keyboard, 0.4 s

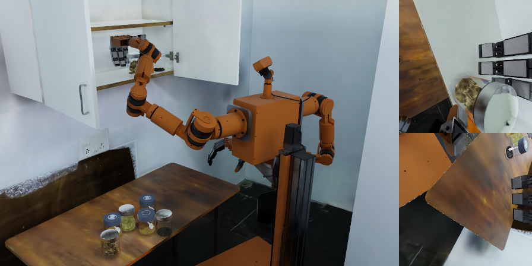R 187 963 2043, 0 98 -18, 62 -14 -77, 114, tips -129 -30 147, -223 -160 112, -204 -195 107, -176 -221 95. L -371 342 2098, 20 98 0, -96 20 20, 54, tips -129 53 135, -171 139 123, -118 141 128, -90 163 116. Base. Head 28 33. Camera 1128, 0 34 94, 100 0 0

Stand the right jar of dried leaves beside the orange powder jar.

L> a6 f10 w9 x1
